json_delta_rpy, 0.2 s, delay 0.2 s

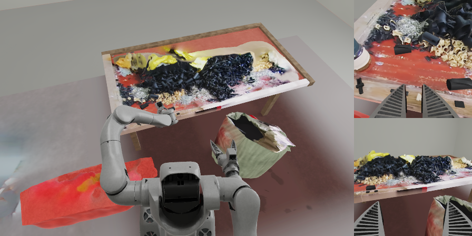R 349 -272 235, 93 -1 -36, -1 -100 0, 119. L 655 117 90, 58 27 -77, 43 -90 1, 31. Camera -194 24 1320, 55 -3 -83, -4 -100 1

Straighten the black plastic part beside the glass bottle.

{"left": {"position": {"x": -11.6, "y": 45.2, "z": -5.7}, "rotation": {"roll": -0.8, "pitch": 1.7, "yaw": 4.5}, "grip": 0.27}}
